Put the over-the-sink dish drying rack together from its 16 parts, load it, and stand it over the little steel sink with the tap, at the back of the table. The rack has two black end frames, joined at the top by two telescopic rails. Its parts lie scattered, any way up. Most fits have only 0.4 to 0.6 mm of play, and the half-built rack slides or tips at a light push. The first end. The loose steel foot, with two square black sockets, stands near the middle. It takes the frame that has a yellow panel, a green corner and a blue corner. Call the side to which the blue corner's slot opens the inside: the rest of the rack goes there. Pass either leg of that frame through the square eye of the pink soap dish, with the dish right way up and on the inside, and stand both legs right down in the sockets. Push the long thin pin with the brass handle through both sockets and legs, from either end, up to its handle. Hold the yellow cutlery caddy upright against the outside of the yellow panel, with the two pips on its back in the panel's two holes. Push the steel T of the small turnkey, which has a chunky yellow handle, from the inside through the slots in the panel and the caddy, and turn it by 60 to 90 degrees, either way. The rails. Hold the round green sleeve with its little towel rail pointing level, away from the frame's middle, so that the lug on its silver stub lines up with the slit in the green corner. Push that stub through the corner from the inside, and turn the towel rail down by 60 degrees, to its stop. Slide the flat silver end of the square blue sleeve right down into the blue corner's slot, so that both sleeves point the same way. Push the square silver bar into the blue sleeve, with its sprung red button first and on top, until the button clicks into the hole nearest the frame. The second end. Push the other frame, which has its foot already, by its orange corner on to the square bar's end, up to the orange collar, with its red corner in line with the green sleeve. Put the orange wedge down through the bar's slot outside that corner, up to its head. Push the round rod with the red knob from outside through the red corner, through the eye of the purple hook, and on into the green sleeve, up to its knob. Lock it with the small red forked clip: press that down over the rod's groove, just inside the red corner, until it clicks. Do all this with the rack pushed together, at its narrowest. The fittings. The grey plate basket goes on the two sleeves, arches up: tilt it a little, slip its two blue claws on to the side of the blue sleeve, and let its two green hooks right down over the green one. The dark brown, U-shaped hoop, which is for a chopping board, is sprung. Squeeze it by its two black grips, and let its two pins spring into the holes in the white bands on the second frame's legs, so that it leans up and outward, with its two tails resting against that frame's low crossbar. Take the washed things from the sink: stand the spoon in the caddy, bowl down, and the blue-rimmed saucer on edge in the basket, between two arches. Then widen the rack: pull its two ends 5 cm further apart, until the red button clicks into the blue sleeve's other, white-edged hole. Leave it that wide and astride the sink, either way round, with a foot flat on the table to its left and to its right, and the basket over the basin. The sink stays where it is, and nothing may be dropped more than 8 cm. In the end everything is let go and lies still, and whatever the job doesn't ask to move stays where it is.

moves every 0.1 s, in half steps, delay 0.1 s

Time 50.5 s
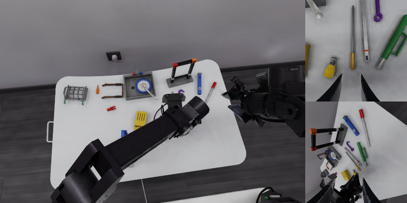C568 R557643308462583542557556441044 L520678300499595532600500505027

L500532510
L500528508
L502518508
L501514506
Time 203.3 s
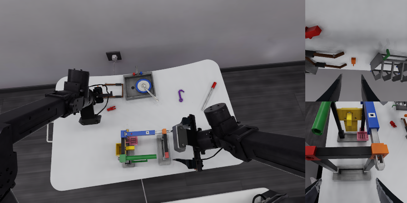C568 R518667277423564496494499600088 L445677328498587549400502492028

hold
hold
L499504504500502502500
L499510506501504504500
L500512508501506504500
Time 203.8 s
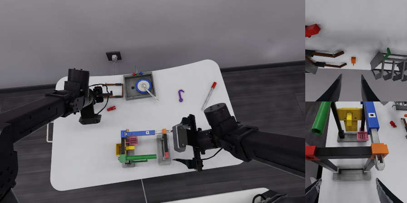C568 R517667277423564496494499600088 L445677329498587549400501493028

L499510506
L499504504
hold
hold
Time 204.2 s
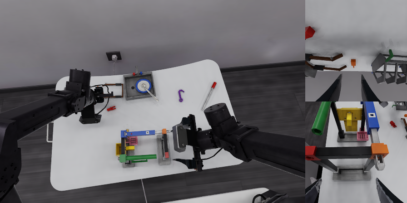C568 R517667277423564496494499600088 L445679330497587550400500495028

hold
L500510508
L499522515
L497528515
L497524513
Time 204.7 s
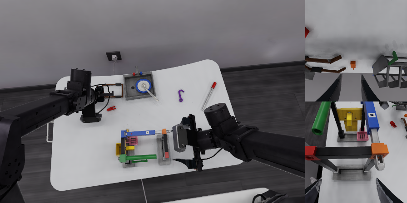C568 R517667277423564496494499600088 L444682332497587550400500495028

L500514510
L502512508
L502512508
L502512508
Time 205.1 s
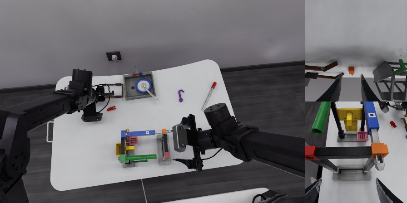C568 R517667277423564496494499600088 L444685334497587550400500495028

L502512508
L502512508
L501510504
L500504502
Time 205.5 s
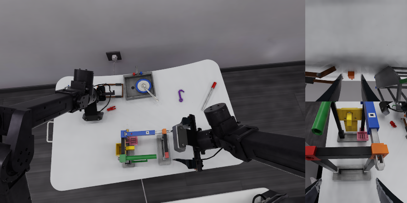C568 R517667277423564496494499600088 L444687335497587550400499495028

hold
hold
hold
L502502500500500500472
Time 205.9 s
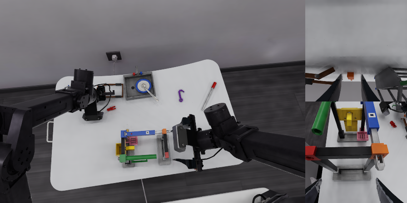C568 R517667277423564496494499600088 L444687335497587550400499495028

L502502500500500500472
L502500500500500500485
L502500500500500500491
L500500498500500500491
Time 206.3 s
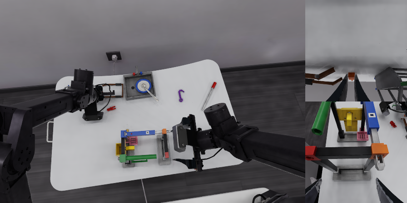C568 R517667277423564496494499600088 L444687335497586550400500495009

L500500498500500500491
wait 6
R511494496 L500492498
R523488491 L500484498
R537480480 L500470500
R545478472 L501458504
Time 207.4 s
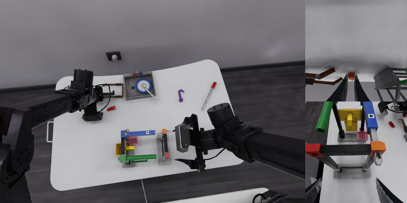C568 R521665277423564497495498600088 L444686334497587549400499495009

R538484474 L501460506
R528490478 L501468506
R515496485 L513476502502496491491
R506500491 L523476501503490483491
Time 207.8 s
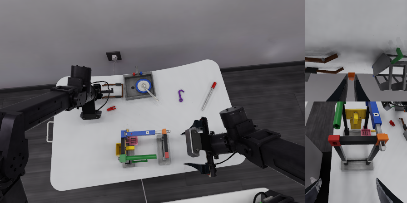C568 R526662273423564497495498600088 L444681334497587549400500494009

R503502495 L550464494501482465491
R501502496 L569456486497474454492
R501502496 L589442474491466438492
R502502498 L599436465485458428491
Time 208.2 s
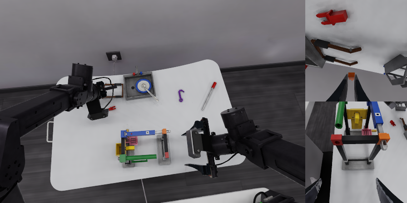C568 R526662273423564497494499600088 L455674332512587548405524480009

L601432457478456425491
L599430453473456426491
L593430446465460430491
L590430443461462430491
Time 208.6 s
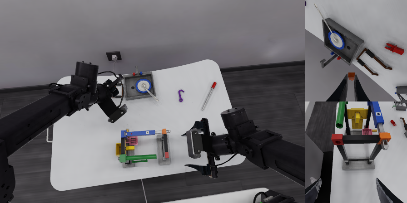C568 R526662273423564496494499600088 L473662323537583542432555452009

L586428433454462434491
L588426429448464435491
L584424424442466438491
L580426422441470441491
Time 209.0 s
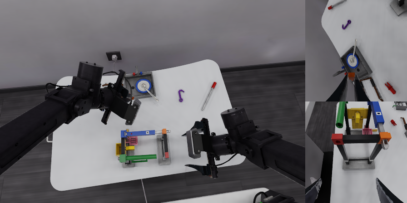C568 R526662273423564496494499600088 L488649311560574530469556423009

L577430417435472444491
L578430413432474447491
L579444417435478452491
L581454426440480457491
